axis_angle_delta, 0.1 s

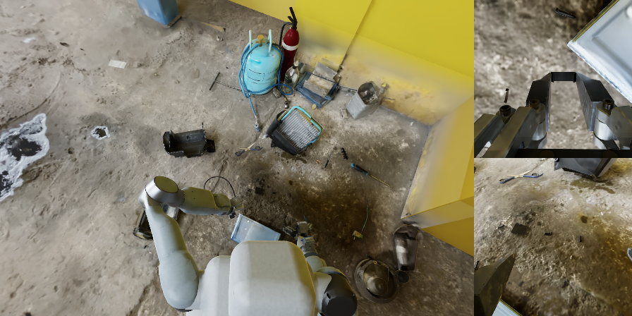R 305 -218 239, 81 10 -57, 13 -99 1, 101. L 355 92 76, 8 -19 -98, -92 -38 0, 23. Camera 53 53 1548, 40 2 -92, 2 -100 -1

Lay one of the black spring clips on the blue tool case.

left position: -3.1 -1.0 0.3; rotation: 0.00 0.00 -1.00 9.5; gripper: 1.6
